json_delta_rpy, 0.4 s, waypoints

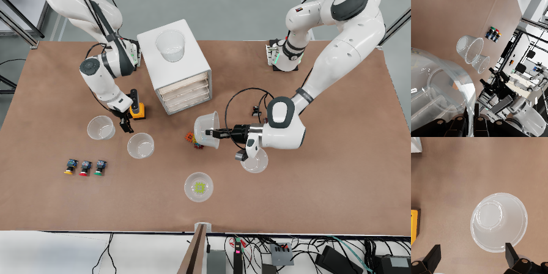R 498 -351 176, 23 6 -97, 93 27 24, 89. L 578 34 299, -19 -90 -39, 42 -43 80, 9. Camera 844 38 1050, -31 -2 -95, -1 100 -2

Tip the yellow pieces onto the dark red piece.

{"right": {"position": {"x": 0.0, "y": 0.1, "z": 0.0}}, "left": {"position": {"x": -35.5, "y": 43.5, "z": 4.5}, "rotation": {"roll": 22.5, "pitch": 4.2, "yaw": 2.3}, "grip": 0.09}}
